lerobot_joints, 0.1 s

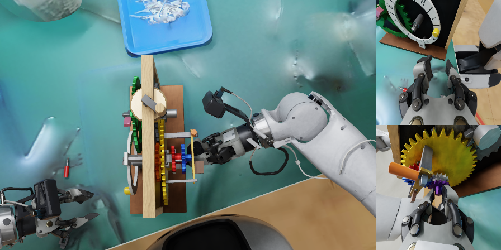R joints -75 -62 61 -79 3 -41 64, 302 -24 126, -6 98 -19, 53 -13 -84, 18. L joints 25 -28 22 -79 69 -37 48, 271 208 112, -6 -91 -42, -99 1 12, 29. Camera 233 5 946, 17 -5 -98, -30 -96 0
{"right_j1.pos": -74.9, "right_j2.pos": -62.2, "right_j3.pos": 61.0, "right_j4.pos": -79.3, "right_j5.pos": 2.6, "right_j6.pos": -41.0, "right_j7.pos": 64.2, "right_grip.pos": 15, "left_j1.pos": 25.3, "left_j2.pos": -28.3, "left_j3.pos": 22.2, "left_j4.pos": -79.3, "left_j5.pos": 68.8, "left_j6.pos": -37.1, "left_j7.pos": 48.2, "left_grip.pos": 24}

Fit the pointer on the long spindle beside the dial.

{"right_j1.pos": -74.9, "right_j2.pos": -62.2, "right_j3.pos": 61.0, "right_j4.pos": -79.3, "right_j5.pos": 2.6, "right_j6.pos": -41.0, "right_j7.pos": 64.2, "right_grip.pos": 12, "left_j1.pos": 26.4, "left_j2.pos": -20.9, "left_j3.pos": 22.2, "left_j4.pos": -88.0, "left_j5.pos": 60.8, "left_j6.pos": -33.3, "left_j7.pos": 37.1, "left_grip.pos": 26}
